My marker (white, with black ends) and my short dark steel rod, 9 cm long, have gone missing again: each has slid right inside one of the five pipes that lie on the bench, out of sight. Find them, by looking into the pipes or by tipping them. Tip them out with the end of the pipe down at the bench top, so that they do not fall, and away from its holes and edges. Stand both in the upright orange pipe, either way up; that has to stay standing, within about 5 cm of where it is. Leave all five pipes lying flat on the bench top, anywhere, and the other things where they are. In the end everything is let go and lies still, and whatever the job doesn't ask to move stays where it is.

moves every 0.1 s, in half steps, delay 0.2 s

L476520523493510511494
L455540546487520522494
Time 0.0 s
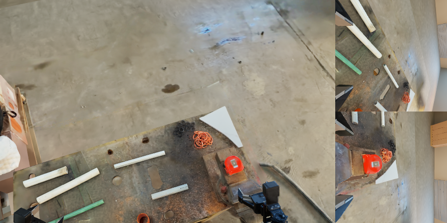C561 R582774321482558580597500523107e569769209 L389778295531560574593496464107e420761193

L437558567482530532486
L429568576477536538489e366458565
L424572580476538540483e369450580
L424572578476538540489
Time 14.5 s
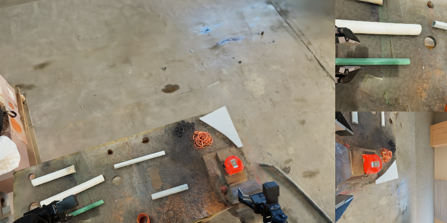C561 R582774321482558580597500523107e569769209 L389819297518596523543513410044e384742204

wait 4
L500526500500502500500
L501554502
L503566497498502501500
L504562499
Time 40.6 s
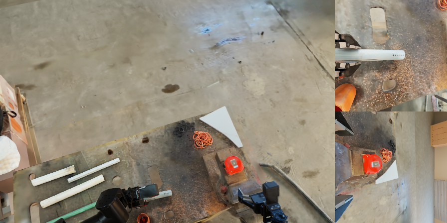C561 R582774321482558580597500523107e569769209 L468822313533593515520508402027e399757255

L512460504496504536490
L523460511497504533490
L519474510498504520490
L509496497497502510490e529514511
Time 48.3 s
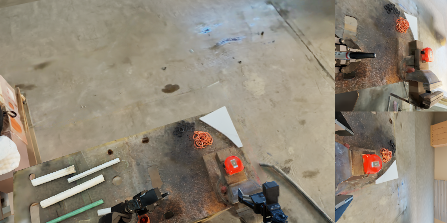C561 R582774321482558580597500523107e569769209 L491791309566563541544512411015e423770215

L460454470522478448490e493436379
L445474447521480452490
L435488425521482450490
L431514419514484461490e472428427
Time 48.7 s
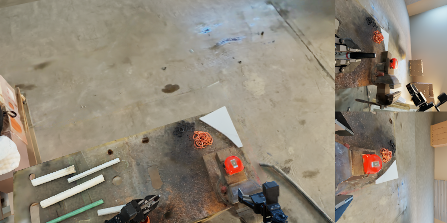C561 R582774321482558580597500523107e569769209 L486778303578522559559507419015e424759189

L435526423509488471490e454444459
L465524451502496489490
L488518483
hold
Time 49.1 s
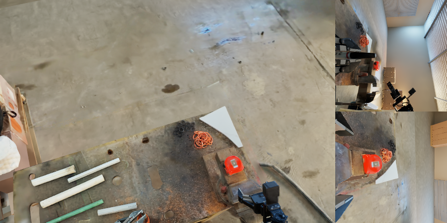C561 R582774321482558580597500523107e569769209 L475780289575500566566499425015e421749177

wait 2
L498526501
L498552501
L500572500e479526535
L503574501e474528541
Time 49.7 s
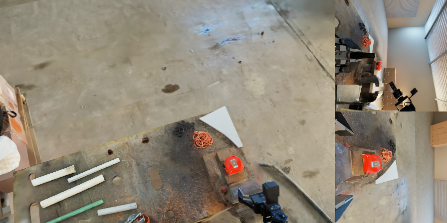C561 R582774321482558580597500523107e569769209 L474785289575500566566500425015e420750178

L504578499
L503576501
L501564502
L503550501e489522534
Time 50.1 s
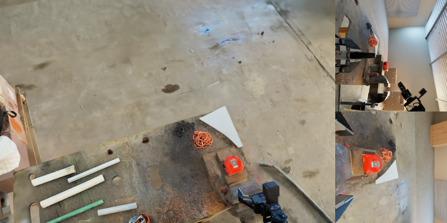C561 R582774321482558580597500523107e569769209 L474800289575500566566500425015e418755185

L503526501e483510523
L504510499
hold
hold
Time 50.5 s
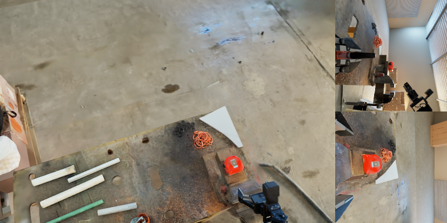C561 R582774321482558580597500523107e569769209 L474806289575500566566500425015e418758189

hold
L500500500500500500532
L500500500500500500532
L500496500500502500525
L500494500500500500508e479496505
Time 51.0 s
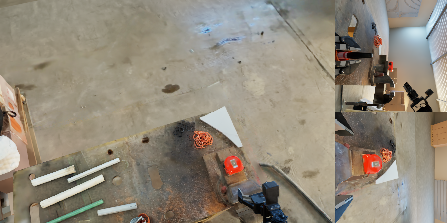C561 R582774321482558580597500523107e569769209 L474806289575500566566500425037e417758189

L484486485e468482494
L469480466
L448464450
L435450442
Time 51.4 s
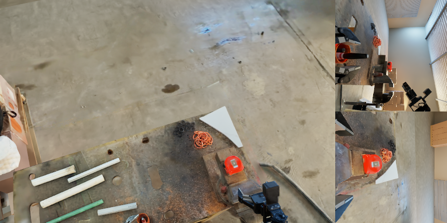C561 R582774321482558580597500523107e569769209 L471803287575500566566500425045e412754188

L443454446
L455464457
L477480476
L490494491
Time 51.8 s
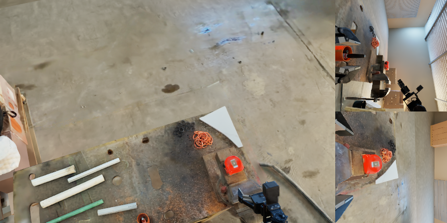C561 R582774321482558580597500523107e569769209 L460794277575500567567500425045e406745182

hold
Le508502497
Le509502497
hold
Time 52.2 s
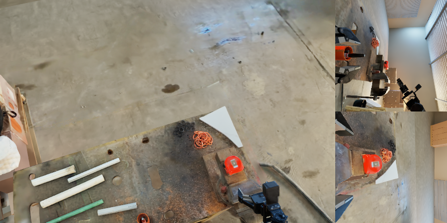C561 R582774321482558580597500523107e569769209 L459793276575500566566500425045e404742180

hold
hold
hold
hold
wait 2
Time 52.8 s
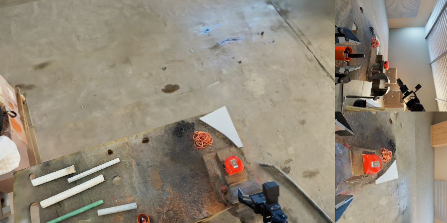C561 R582774321482558580597500523107e569769209 L459793276575500566566500425045e405742180

hold
hold
hold
hold
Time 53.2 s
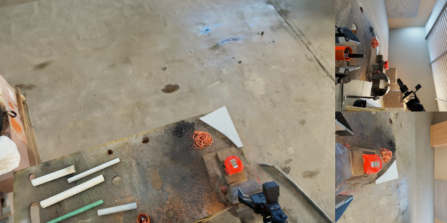C561 R582774321482558580597500523107e569769209 L459793276575500566566500425045e405742180

hold
hold
hold
hold
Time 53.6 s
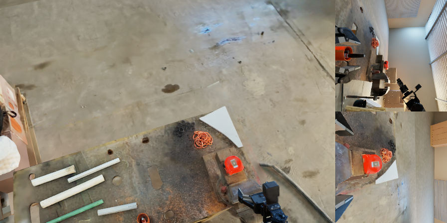C561 R582774321482558580597500523107e569769209 L459793276575500566566500425045e405742180

done
